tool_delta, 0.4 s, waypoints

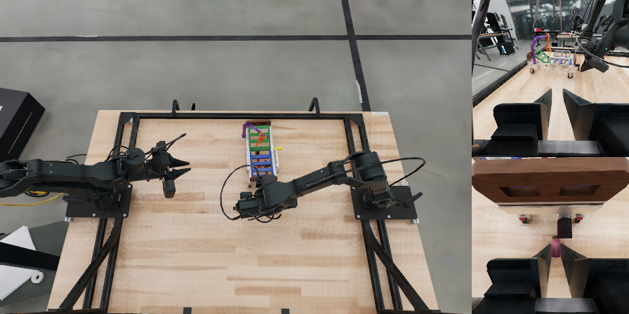R 104 988 328, -2 91 42, 100 0 6, 13. L -168 889 404, 90 35 27, 29 1 -96, 17. Camera 1017, 0 90 44, 100 0 0

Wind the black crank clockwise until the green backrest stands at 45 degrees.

R511489477500500500487 L500500500500500500499
